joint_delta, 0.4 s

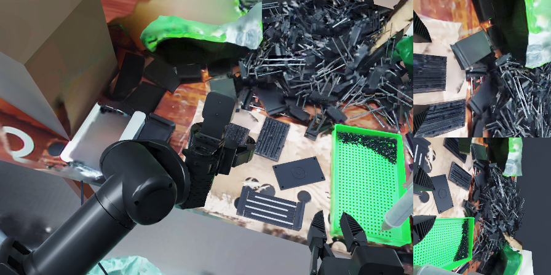R joints 31 -45 22 -154 -44 23 -65, 327 -205 134, 88 -15 -44, -16 -99 0, 33. L joints -40 16 -51 -94 65 51 41, 551 -59 51, 67 -33 -67, -44 -90 1, 81. Camera 155 17 770, 48 -3 -88, -7 -100 0

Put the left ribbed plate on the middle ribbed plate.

R521466511488515470498501 L492495487527485485480501
